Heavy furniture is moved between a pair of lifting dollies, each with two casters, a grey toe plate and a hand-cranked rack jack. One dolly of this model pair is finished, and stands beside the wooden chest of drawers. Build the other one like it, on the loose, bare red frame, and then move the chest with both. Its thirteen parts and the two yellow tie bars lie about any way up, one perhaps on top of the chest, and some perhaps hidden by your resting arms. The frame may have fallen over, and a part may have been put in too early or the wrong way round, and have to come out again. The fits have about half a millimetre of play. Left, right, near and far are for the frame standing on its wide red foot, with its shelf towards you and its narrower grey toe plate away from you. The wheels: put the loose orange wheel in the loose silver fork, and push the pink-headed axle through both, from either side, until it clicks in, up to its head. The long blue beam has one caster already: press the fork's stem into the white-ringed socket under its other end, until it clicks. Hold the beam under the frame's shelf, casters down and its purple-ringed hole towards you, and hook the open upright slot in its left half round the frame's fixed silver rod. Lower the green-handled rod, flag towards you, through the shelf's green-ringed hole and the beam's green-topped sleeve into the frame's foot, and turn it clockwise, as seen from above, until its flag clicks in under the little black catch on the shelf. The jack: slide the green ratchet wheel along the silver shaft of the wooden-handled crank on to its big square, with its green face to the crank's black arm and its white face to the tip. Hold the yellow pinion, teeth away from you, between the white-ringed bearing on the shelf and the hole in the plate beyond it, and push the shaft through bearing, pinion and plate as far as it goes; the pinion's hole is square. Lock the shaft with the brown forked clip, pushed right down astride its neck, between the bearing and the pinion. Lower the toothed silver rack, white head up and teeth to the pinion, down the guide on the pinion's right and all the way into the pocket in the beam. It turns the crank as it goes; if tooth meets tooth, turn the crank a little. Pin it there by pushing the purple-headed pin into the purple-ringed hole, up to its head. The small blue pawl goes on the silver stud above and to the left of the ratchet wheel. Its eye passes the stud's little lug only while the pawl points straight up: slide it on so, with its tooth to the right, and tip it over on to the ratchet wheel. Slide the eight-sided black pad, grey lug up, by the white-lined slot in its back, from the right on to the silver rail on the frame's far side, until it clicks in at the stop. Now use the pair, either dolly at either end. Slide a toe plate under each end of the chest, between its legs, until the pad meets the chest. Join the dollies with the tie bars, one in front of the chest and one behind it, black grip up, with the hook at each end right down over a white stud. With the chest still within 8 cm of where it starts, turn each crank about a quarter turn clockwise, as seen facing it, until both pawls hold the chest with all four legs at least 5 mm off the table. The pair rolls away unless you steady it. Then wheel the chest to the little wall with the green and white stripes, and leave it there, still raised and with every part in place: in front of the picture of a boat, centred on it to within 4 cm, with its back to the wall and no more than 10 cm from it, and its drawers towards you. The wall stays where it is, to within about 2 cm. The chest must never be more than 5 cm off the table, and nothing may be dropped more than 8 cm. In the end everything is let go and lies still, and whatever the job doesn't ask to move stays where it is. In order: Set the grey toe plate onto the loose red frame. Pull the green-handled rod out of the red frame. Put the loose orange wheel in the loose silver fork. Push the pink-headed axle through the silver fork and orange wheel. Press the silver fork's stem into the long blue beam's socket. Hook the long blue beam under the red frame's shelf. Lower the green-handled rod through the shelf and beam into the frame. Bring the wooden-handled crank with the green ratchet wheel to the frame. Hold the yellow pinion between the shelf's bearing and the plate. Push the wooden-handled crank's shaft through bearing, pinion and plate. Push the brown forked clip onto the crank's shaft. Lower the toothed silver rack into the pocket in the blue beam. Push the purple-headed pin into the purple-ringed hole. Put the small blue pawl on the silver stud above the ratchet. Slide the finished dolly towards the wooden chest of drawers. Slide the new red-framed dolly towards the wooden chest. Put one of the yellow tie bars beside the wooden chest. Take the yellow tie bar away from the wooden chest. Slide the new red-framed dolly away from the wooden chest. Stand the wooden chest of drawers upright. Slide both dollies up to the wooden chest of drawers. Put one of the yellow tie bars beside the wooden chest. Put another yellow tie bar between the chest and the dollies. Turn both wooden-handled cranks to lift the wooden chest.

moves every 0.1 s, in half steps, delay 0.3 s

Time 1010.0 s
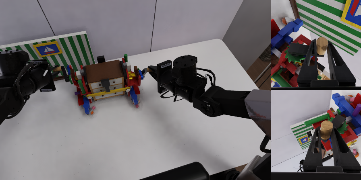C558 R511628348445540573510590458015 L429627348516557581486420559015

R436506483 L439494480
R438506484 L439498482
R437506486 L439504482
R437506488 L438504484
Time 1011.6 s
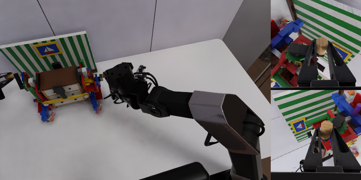C558 R474628342443541571511590457015 L392627340515557581486420559015

R485506500 L488502499
R487506500 L488502499
R487506500 L490502499
R492506500 L492502500
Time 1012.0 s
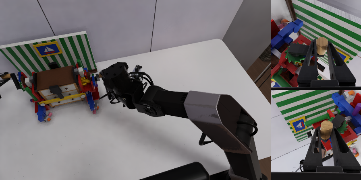C558 R471628342443541571511590457015 L389628340515557581486420559015

R496506499
R498504499
hold
R499504498
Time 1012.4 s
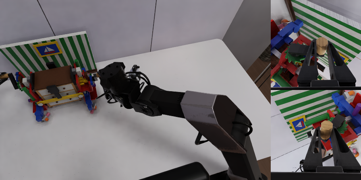C558 R469628342443541571511590457015 L388628340515557581485421559015

R499506498
R498504499
hold
hold
hold
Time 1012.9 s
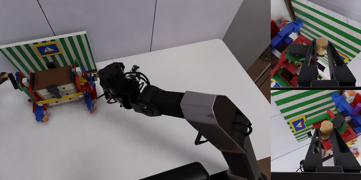C558 R469628342443541571511590457015 L388627340515557581486420559015

hold
R504500501
R508500502 L500502500
R509500505 L498502499
R509498505 L496502499
R510500503 L495502496
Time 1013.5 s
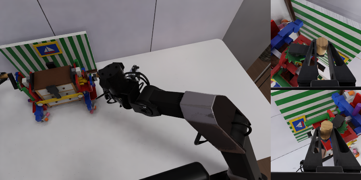C558 R469628342443541571511590457015 L387627340515557581486420559015

R510500503 L495500496
R510498503 L494500498
R508498502 L494502498
R508498502 L494502498
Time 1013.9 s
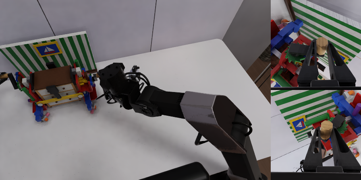C558 R469628342443541571510590457015 L388627340515557581487420559015

R507498504 L494500498
R507498504 L494500498
R507498504 L496500499
R507498504
R505498504 L496500499
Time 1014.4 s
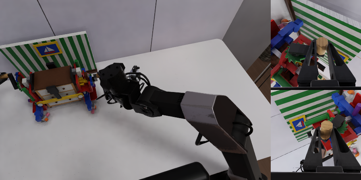C558 R469628341443541571510589456015 L388627340516557581486420559015

R505498504
R503498503
R503500503
R503500503
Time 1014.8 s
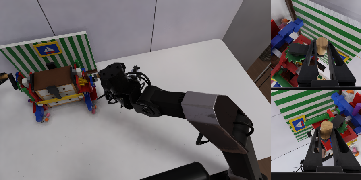C558 R470628341442542570511589456015 L387628340516557581486420559015

hold
hold
R501502502
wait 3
R501502502 L501498498
R499504504 L502496494
R499504504 L502494494
R497502503 L504496493
R497502503 L504498493
R496502505 L504498493
R495502503 L506498493
R494502500500500500490 L506498493
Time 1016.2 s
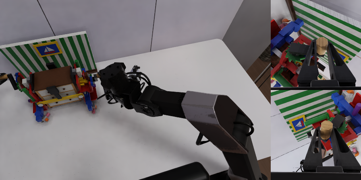C558 R470628341442542570511589456015 L388627339516557581486420559015

R494502500 L506498495
R494502500 L506498495
R496504501 L505500497
R496504501 L505498497
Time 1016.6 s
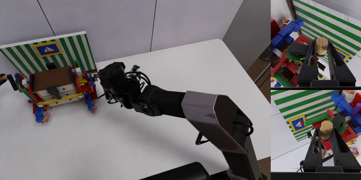C558 R470628341443542570512589456015 L388627338515557581486420559015

R496504501 L506498500
R496502501 L506498500
R496504499 L506498500
R496504499 L504498499
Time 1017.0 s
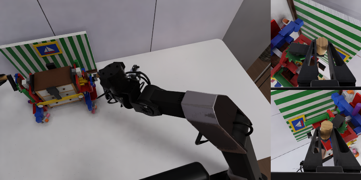C558 R469628342443542571512589457015 L388627338515557581486420559015

R497502497 L504500499
R497502497 L504500501
R499502498 L504500501
R499502498 L504500501
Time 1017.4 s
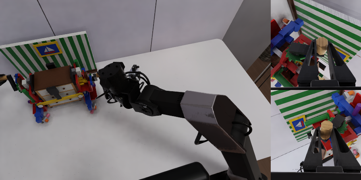C558 R469628342443541571511590457015 L388627338515557581486420559015

L504500501
L504500501
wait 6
R497502497 L498502501502498499490
R495500496501500498490 L495504503
R494498498501500496490 L495504503501498496490
R496496499 L495504503
R494496498501500496490 L495504503500500494490
R494496498504500495490 L493508502500500494490
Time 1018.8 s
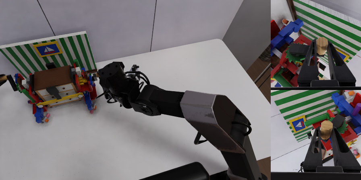C558 R469628342443542571512589456015 L388627338514556581486420558015

R496496499 L495504503
R498496499 L497504503
L498504501
L498504501
